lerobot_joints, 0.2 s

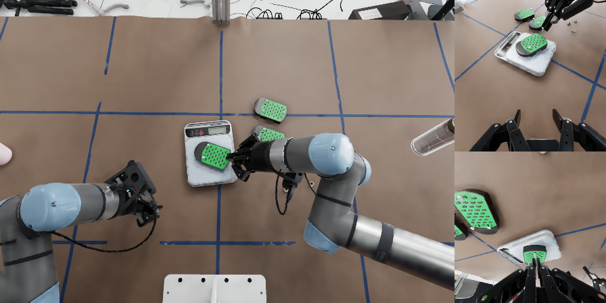R joints 27 -63 89 -33 103 193, 423 -40 87, 23 61 -76, -93 36 1, 6. L joints -18 -102 -109 -124 -92 -24, 319 175 55, 21 -31 -93, -82 -57 0, 71. Camera 192 -21 786, 33 -1 -94, 0 -100 1
{"right_j1.pos": 26.8, "right_j2.pos": -63.4, "right_j3.pos": 88.8, "right_j4.pos": -33.4, "right_j5.pos": 102.5, "right_j6.pos": 193.3, "right_grip.pos": 7, "left_j1.pos": -18.1, "left_j2.pos": -102.0, "left_j3.pos": -108.9, "left_j4.pos": -123.8, "left_j5.pos": -92.1, "left_j6.pos": -24.4, "left_grip.pos": 81}

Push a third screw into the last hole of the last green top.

{"right_j1.pos": 26.7, "right_j2.pos": -63.2, "right_j3.pos": 88.4, "right_j4.pos": -33.1, "right_j5.pos": 102.4, "right_j6.pos": 193.3, "right_grip.pos": 0, "left_j1.pos": -18.1, "left_j2.pos": -102.0, "left_j3.pos": -108.9, "left_j4.pos": -123.8, "left_j5.pos": -92.1, "left_j6.pos": -24.4, "left_grip.pos": 81}
